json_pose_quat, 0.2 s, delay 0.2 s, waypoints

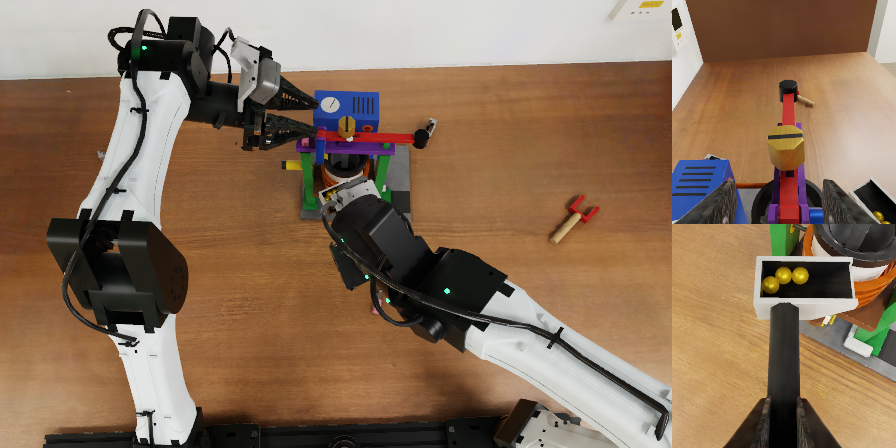R 291 -5 200, 61 27 -75, 41 -91 0, 14. L 440 53 274, -4 -97 -22, -100 5 -3, 45. Camera 70 30 787, 37 -2 -93, -3 -100 1
{"right": {"position": [0.291, -0.005, 0.200], "rotation": [0.074, -0.914, -0.198, -0.347], "gripper": 0.014}, "left": {"position": [0.440, 0.053, 0.274], "rotation": [0.444, 0.532, -0.572, 0.439], "gripper": 0.045}}

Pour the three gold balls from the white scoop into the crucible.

{"right": {"position": [0.291, -0.005, 0.204], "rotation": [0.075, -0.912, -0.198, -0.351], "gripper": 0.000}, "left": {"position": [0.440, 0.053, 0.275], "rotation": [0.446, 0.531, -0.572, 0.438]}}
